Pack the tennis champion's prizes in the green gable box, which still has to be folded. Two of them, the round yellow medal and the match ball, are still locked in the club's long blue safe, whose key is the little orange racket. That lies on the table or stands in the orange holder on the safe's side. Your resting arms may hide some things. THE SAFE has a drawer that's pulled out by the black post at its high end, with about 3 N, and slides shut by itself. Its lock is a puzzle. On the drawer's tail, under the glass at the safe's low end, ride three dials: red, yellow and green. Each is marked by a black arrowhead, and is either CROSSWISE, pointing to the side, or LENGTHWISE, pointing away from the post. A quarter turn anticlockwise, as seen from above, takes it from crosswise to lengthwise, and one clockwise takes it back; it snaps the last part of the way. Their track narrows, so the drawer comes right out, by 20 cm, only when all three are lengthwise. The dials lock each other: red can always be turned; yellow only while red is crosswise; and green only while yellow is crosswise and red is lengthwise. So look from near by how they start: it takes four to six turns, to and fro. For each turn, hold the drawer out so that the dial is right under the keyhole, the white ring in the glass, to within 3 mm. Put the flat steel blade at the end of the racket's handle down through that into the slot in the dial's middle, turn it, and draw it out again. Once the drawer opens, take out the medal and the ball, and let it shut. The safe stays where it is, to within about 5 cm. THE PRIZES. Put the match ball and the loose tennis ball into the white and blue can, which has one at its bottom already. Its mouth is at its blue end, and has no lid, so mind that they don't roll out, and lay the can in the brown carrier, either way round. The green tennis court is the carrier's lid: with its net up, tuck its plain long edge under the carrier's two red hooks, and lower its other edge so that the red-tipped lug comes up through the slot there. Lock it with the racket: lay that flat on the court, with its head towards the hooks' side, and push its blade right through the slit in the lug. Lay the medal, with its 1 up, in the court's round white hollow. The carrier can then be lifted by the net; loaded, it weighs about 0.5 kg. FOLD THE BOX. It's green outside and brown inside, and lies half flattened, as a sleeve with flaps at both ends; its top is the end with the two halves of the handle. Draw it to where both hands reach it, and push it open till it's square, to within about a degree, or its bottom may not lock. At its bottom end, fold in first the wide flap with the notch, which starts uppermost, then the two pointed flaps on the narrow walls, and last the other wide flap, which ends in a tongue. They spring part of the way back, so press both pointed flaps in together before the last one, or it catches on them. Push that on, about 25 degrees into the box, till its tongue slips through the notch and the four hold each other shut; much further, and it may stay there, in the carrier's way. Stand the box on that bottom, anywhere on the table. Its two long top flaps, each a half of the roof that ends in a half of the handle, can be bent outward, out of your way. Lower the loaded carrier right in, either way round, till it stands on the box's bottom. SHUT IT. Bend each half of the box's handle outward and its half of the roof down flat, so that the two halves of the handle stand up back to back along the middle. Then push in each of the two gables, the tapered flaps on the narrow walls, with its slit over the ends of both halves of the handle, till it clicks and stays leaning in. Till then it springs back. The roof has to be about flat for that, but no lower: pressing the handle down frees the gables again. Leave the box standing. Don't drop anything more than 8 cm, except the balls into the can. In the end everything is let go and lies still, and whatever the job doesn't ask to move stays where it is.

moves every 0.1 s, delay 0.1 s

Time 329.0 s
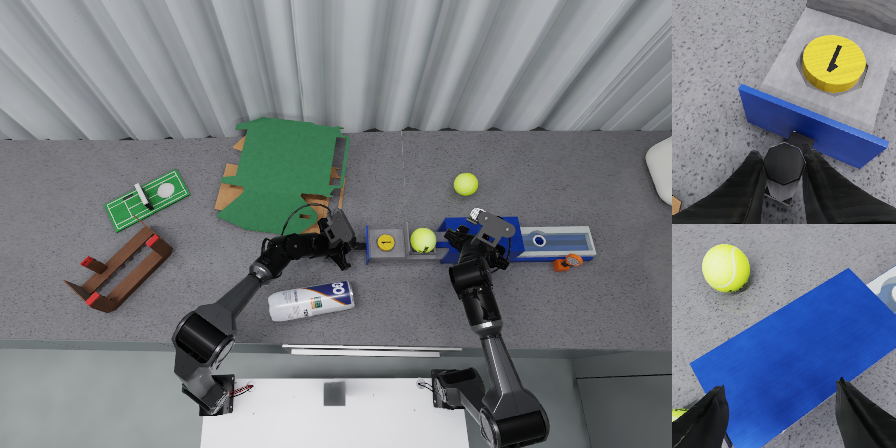C568 R581720332535572560586501449059 L511750341567567532543500410020

R484501506502500493500
R485505509501500493500
R482509511500500492500
R474513513500499492500
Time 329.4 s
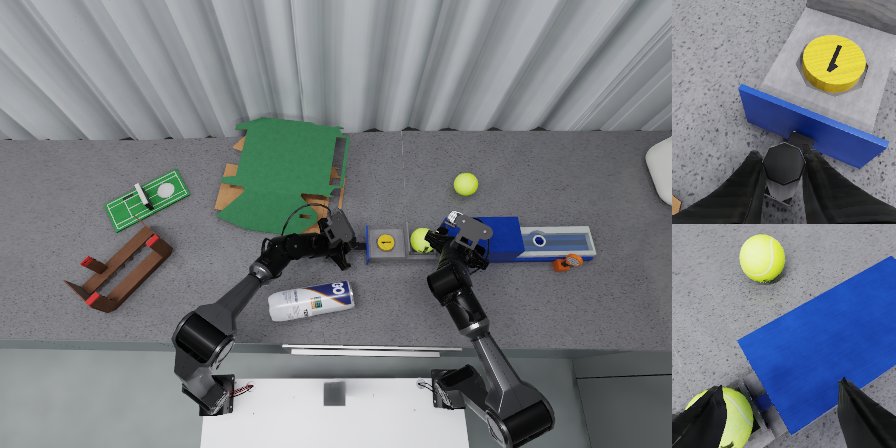C568 R570722334532570564588502453060 L511750341567567532543500410020

R485508511500500492500
R486509509501500491500
R483511507501499491500
R476514508502498491500
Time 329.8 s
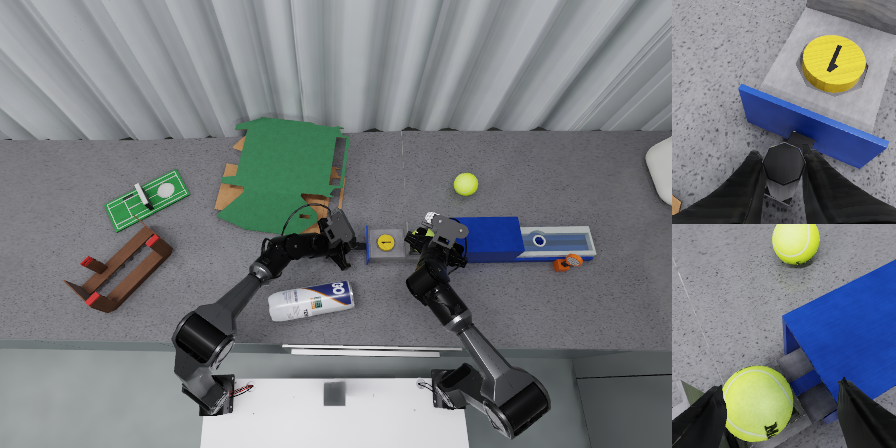C568 R560727335530571564590501457060 L511750341567567532543500410020

R486508507502499491500
R486507505502499492500
R483507504503498494500
R477509503503496494500
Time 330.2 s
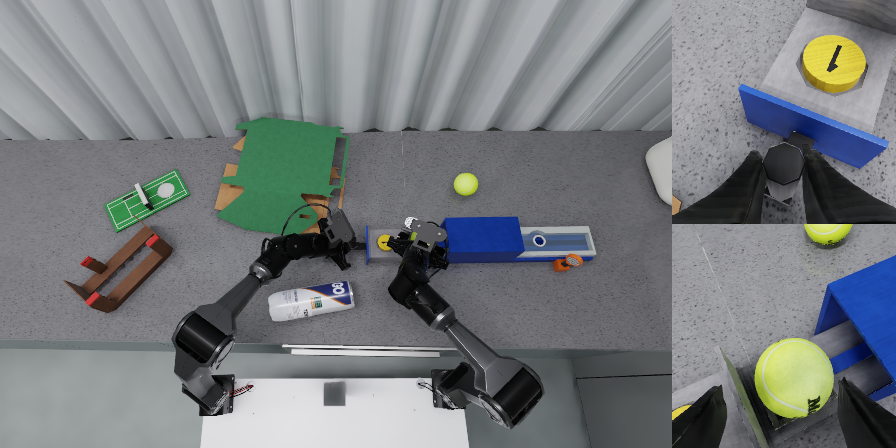C568 R550733335527571565592500461060 L511750341567567532543500410020

R474511502503496495500
R476510501503496495500
R480508501504497495500
R486505502504497494500
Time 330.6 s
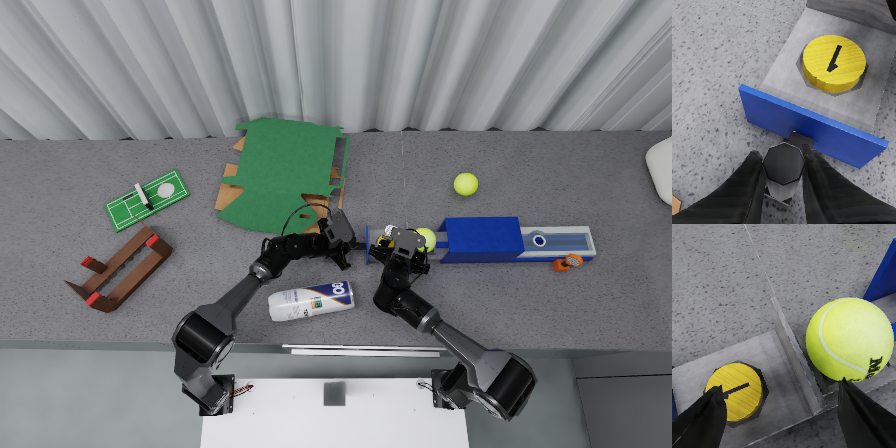C568 R539738333521572566595503468060 L511750341567567532543500410020

R495500504504499494500
R498498504504500493500
R499498504504500493500
R499498504504500493500
